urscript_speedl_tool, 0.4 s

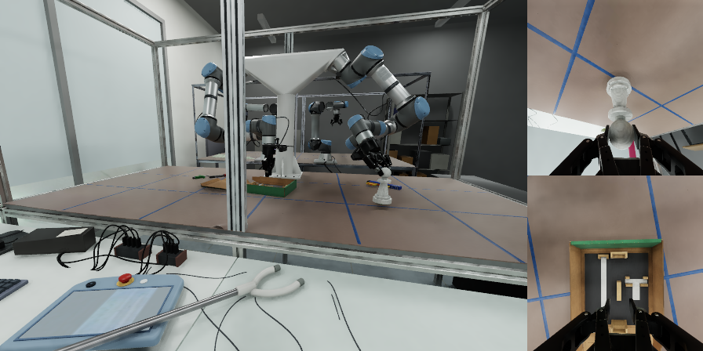R 29 247 1262, 0 100 1, -42 1 -91, 40. L 536 186 974, 24 74 -62, 93 0 36, 49. Camera 341, 0 20 98, 100 0 0

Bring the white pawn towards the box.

speedl(in_tool([0.000, 0.000, 0.000, 0.00, 0.00, 0.00]), a=5) # right
rq_move(139) # right
speedl(in_tool([-0.021, -0.001, -0.025, 0.00, 0.00, 0.00]), a=5) # left
rq_move(230) # left
